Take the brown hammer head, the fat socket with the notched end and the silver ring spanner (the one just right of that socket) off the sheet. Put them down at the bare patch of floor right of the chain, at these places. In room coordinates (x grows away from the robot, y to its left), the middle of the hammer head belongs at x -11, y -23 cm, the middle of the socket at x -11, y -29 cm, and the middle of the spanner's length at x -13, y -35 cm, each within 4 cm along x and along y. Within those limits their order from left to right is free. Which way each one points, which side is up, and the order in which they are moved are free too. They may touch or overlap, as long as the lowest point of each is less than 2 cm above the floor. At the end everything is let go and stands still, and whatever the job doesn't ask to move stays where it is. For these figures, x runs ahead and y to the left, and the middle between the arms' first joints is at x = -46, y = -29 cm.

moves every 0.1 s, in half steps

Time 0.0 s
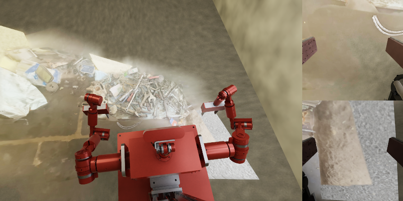C563 R603796372501600501599499512094e635768339 L396797364499600495600501510094e397769324

R491504505e496502502
R470510519500502504500e483502508
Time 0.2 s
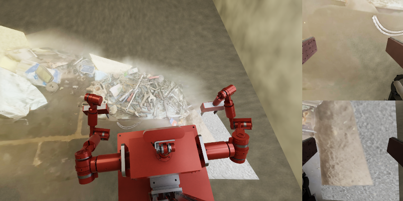C563 R602797372500600501599500512094e635768339 L396797365499600495600501510094e397769324

R436522533499504510500e466506516
R404534546501506512500e447506520
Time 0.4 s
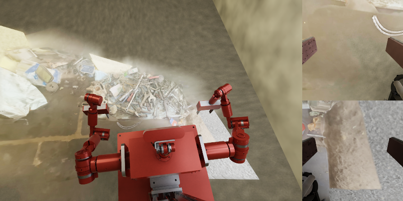C563 R595800375496600500599504510094e631768341 L396797365499600495600501510094e397769324

R377542553501506512500e431506526
R355552556501508510500e416502529
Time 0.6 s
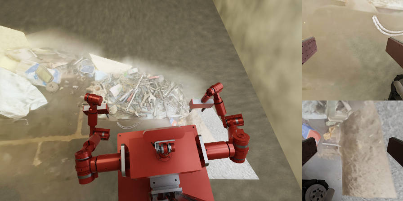C563 R578806383491600500599509505094e621770344 L396797365499600495600501510094e397769324

R341560555501508508500e406498528
R333564550504508504500e397494525
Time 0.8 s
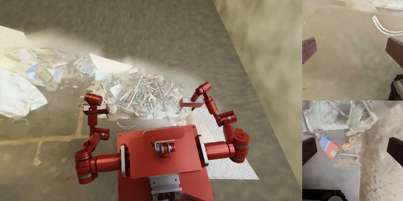C563 R564812387488599501599512502094e613770346 L396797365499600495600501510094e397769324

R332566544510508501500e391490518
R341566538514506498500e394486512
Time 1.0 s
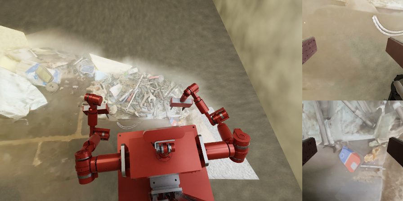C563 R546820392488599504599512498094e601769348 L396797365499600495600501510094e397769324

R354562532517506496500e395480506
R366554531523504496500e401478499
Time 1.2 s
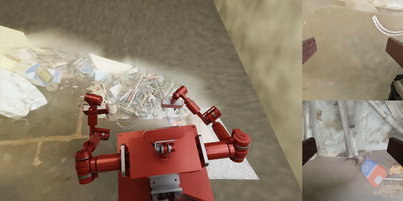C563 R526829396490599513599511496094e587766349 L396797365499600495600501510094e397769324

R382542529527500495500e410476494
R398532529527498495500e417474491
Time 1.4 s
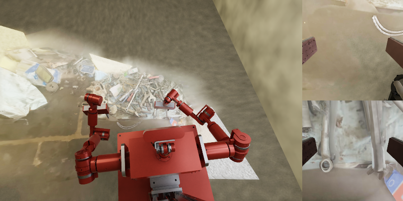C563 R513834399492597522599509496094e577764348 L396797365499600495600501510094e397769324

R418520529525498497500e429476488
R437510525522498498500e445480488
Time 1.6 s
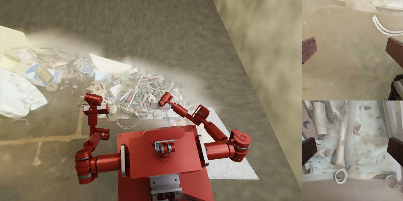C563 R505836401493595531600509497094e570761346 L396797365499600495600501510094e397769324

R455502521518498498500e463484492
R476498513510498499500e478490496
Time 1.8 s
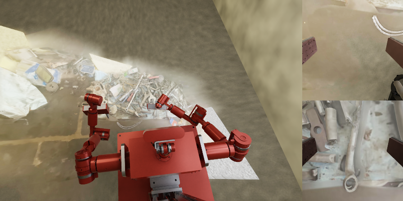C563 R502837403493593536600508497094e566760345 L396797365499600495600501510094e397769324

R493496507e496498500
R502496504
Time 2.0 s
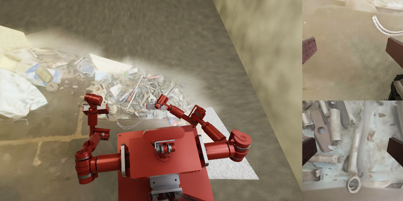C563 R500837403493593537600509498094e565760345 L396797365499600495600501510094e397769324

R504496504
R504498504
R504498504
R504496504
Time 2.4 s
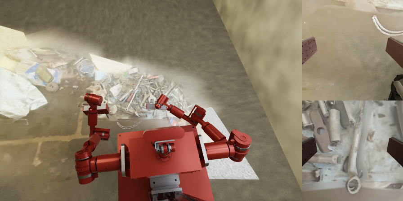C563 R500837404493593537600508498094e565760345 L396797365499600495600501510094e397769324

hold
hold
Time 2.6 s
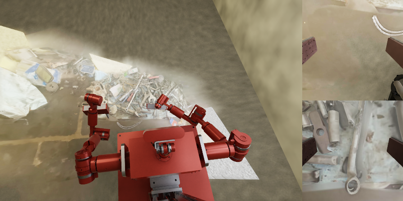C563 R501836404493593537600508498094e565760345 L396797365499600495600501510094e397769324

hold
hold
R500510502500500500460
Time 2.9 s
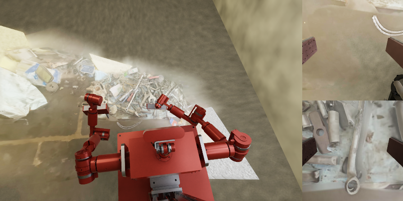C563 R501837404493593537600508498086e565759345 L396797365499600495600501510094e397769324

R502520504500500500460
R500522504500500500460
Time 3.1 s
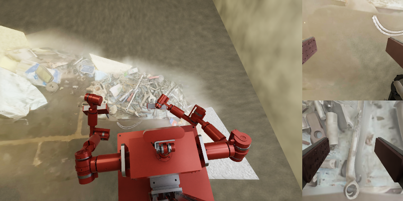C563 R501838405493592537600508498060e565759345 L396797365499600495600501510094e397769324

R500522502500498500466e492512483
R500522502500498502479e492514481
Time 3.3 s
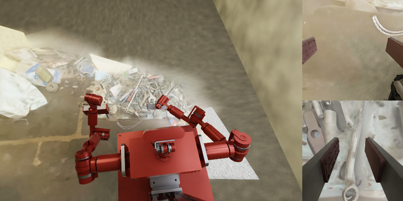C563 R501841405493592537600508499031e564761343 L396797365499600495600501510094e397769324

R500524502500500502493
R500522500
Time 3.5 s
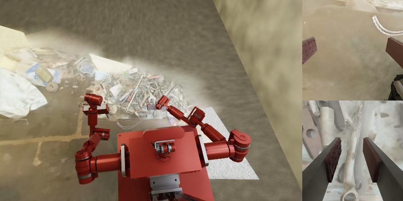C563 R501843406492592537600509499028e563761342 L396797365499600495600501510094e397769324

R500522500
R500518500
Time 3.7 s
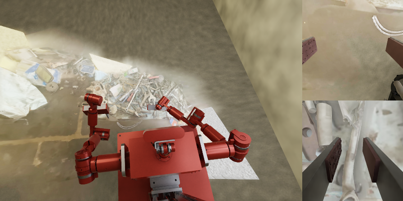C563 R501846406492592537600509499028e562761341 L396797365499600495600501510094e397769324

R498514500
R500510500
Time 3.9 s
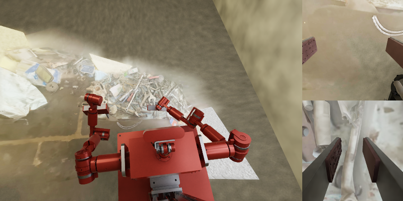C563 R501847406492592537600509499028e562761341 L396797365499600495600501510094e397769324

R500508500
R498504500500500500473
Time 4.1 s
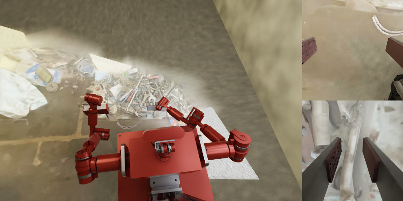C563 R501848406492592538600509499021e562761341 L396797365499600495600501510094e397769324

R500500500500500500473
R500500500500500500486
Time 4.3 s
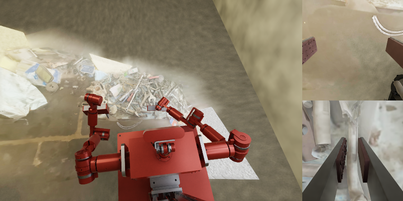C563 R501848406492592537600509499015e561761341 L396797365499600495600501510094e397769324

R500500500500500500487
R500500500500500500487
R503498488
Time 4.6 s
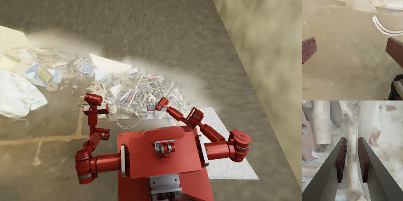C563 R501848405492592537600509499014e562762340 L396797365499600495600501510094e397769324

R506494479
R509498475500498500490
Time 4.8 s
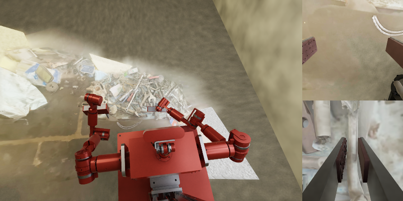C563 R501847402492592537600509500014e564764340 L396797365499600495600501510094e397769324

R511500477500496500490
R513500477500494500490
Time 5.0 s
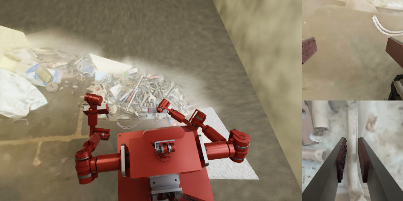C563 R502847400491592537600509501014e567766339 L396797365499600495600501510094e397769324

R513500475500492500490
R515500477500490500490
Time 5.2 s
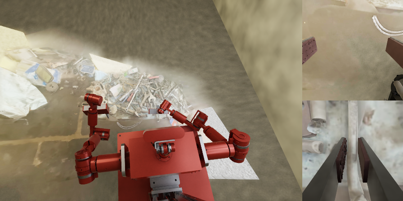C563 R504847397489592537599510505014e571769339 L396797365499600495600501510094e397769324

R514500479500490500490
R510500487
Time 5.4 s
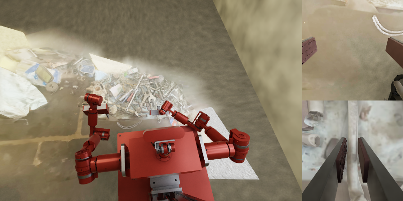C563 R505846396488592537599509508014e574771338 L396797365499600495600501510094e397769324

R504502496e502502498 Le500500500
R505498492500494500490
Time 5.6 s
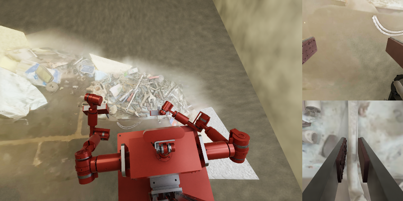C563 R505847395488592537599509509014e575772338 L396797365499600495600501510094e397769324

R510496485500490500490
R512498487500492500490
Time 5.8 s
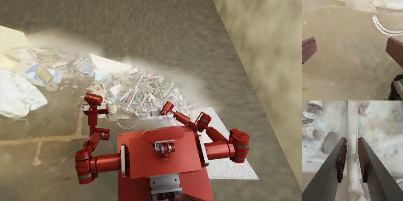C563 R506846394487592536599509512014e577773338 L396797365499600495600501510094e397769324

R509498489498492500490
R505498494e510502503 Le500500500
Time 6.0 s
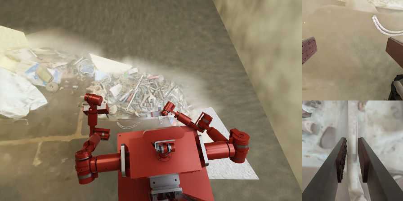C563 R507846392486592535598509515014e579774338 L396797365499600495600501510094e397769324

R505496494500496500490
R507494491500492500490
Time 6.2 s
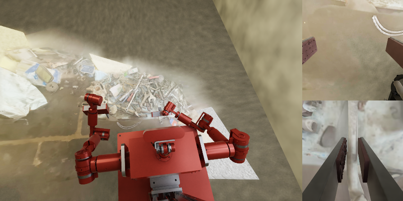C563 R508845392485592535598510517014e580774338 L396797365499600495600501510094e397769324

R505498494e511500505 Le500500500
R504500496500498500490
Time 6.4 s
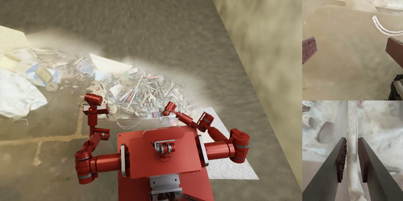C563 R509845391485593535598509519014e582774338 L396797365499600495600501510094e397769324

R507490493500490500490
R512482487500484500490
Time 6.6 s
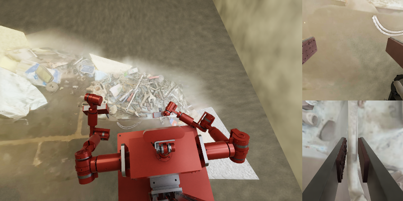C563 R509844390483592534597509522014e583774339 L396797365499600495600501510094e397769324

R513482487500484500490
R511480489500482500490e521510494
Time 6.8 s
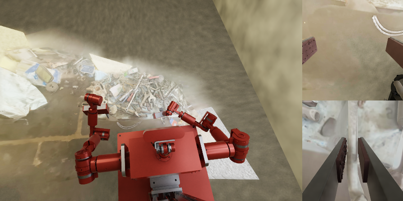C563 R510842389481592533595509528014e587775339 L396797365499600495600501510094e397769324

R507490495500490500490e509508491
hold
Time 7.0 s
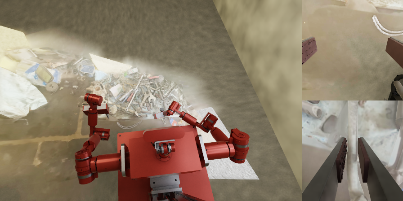C563 R511841388479592532594509533014e588776338 L396797365499600495600501510094e397769324

hold
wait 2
R500498498500496500490e506498505
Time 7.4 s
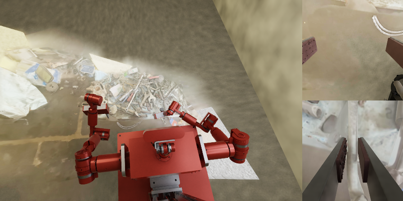C563 R511841388479593532594509533014e589776339 L396797365499600495600501510094e397769324

R501496488500482500490e523496513
R505494474500466500490e544492523
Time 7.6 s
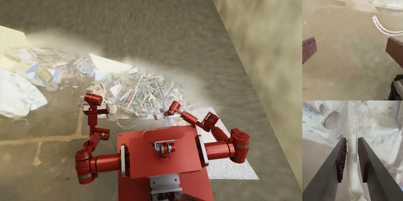C563 R511840386477593530590509542014e592775340 L396797365499600495600501510094e397769324

R513496457496456502490e563486531
R523498440492450501490e573480532
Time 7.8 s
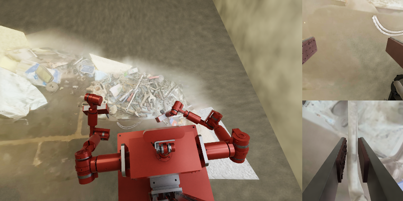C563 R512840383472593525584511553014e596774342 L396797365499600495600501510094e397769324

R534502429492450499490e573476530
R541504426490456499490e568476524
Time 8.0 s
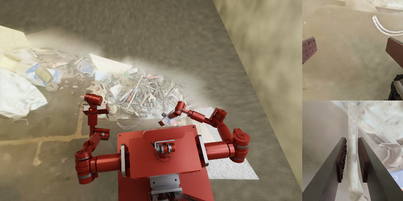C563 R516840373468594514569513571014e606771346 L396797365499600495600501510094e397769324

R538504434488464499490e555480516
R525502459492478501490e533488510
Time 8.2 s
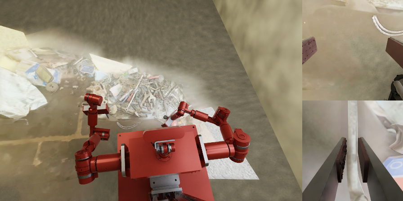C563 R519840368467594508562515577014e610770348 L396797365499600495600501510094e397769324

R510500485498492502490e516494504
R502500496
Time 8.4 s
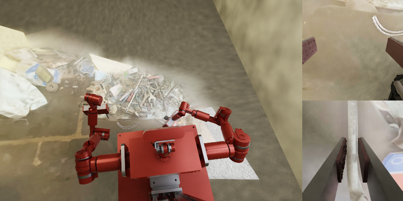C563 R521840366466594506560516579014e612769348 L396797365499600495600501510094e397769324

hold
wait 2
R502508498
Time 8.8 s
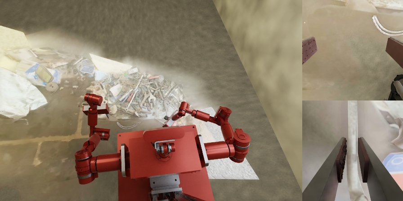C563 R520840366466594506559516579014e612769348 L396797365499600495600501510094e397769324

R500518500
R500522500e491528471
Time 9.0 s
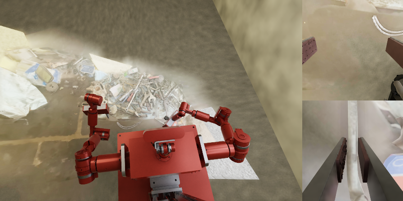C563 R520842366466594506559516579014e612770347 L396797365499600495600501510094e397769324

R500522498e490534463
R500520496
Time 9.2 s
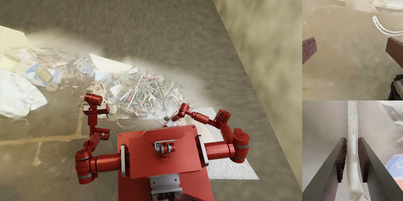C563 R520845366466594506559516579014e611773343 L396797365499600495600501510094e397769324

R500516498
R500510500e489522473
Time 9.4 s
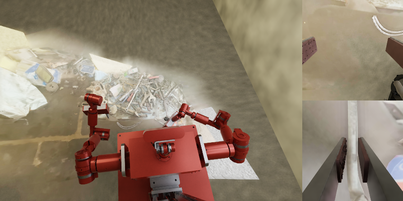C563 R520846366466594506559517579014e611774343 L396797365499600495600501510094e397769324

R500508498e486526466
R500506496498502500514
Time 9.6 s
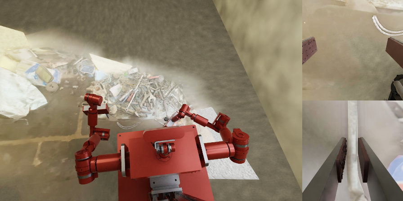C563 R520847366466594506559516579014e610777338 L396797365499600495600501510094e397769324

R500502498500500500512
R500500498500500500505
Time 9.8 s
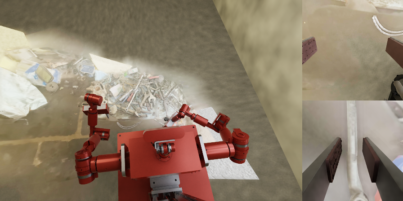C563 R520847366466594506559517579027e610777338 L396797365499600495600501510094e397769324

hold
hold
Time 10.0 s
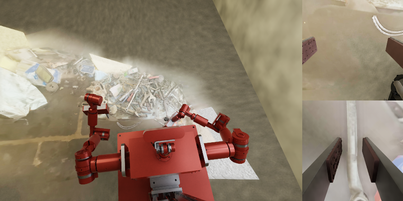C563 R520847366466594506559517579026e610777338 L396797365499600495600501510094e397769324

hold
R500488500
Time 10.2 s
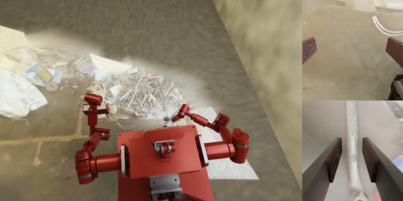C563 R520847366466594506559517579026e610777338 L396797365499600495600501510094e397769324

R500476500
R500472502e489508489
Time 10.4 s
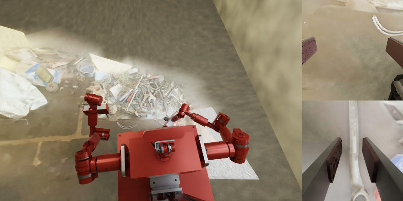C563 R520845365466594506559516579026e610777339 L396797365499600495600501510094e397769324

R500474502500502498500e486512484
R499476508498510498505
